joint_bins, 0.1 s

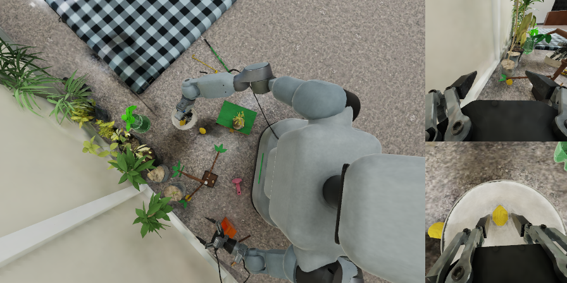R joints -35 63 -7 45 -7 -7 -51, 513 -208 24, 21 46 -86, 91 -42 0, 49. L joints 110 -74 -52 -97 -19 -21 33, 303 334 231, 92 -28 -28, -30 -96 -2, 101. Camera 286 -44 1251, 2 -6 -100, -99 -15 -1

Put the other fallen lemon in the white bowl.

124 119 131 143 130 121 124 126 128 128 128 128 128 128 128 255
